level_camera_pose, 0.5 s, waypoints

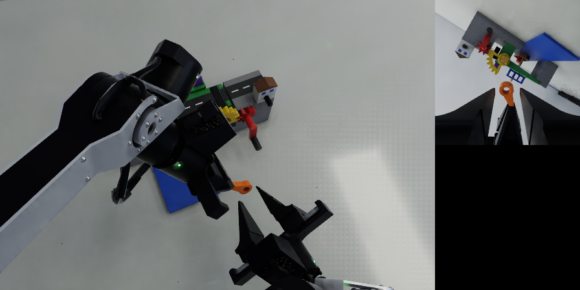R 53 503 141, -39 33 86, -71 49 -50, 34. L 13 476 160, 54 84 -5, -39 31 87, 9. Camera 636, 0 91 42, 100 0 0
R513626285461533586429549450034 L503619290554584495461531587009

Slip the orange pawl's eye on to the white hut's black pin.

R516623279460532586429548449036 L509622301561579501462529588000
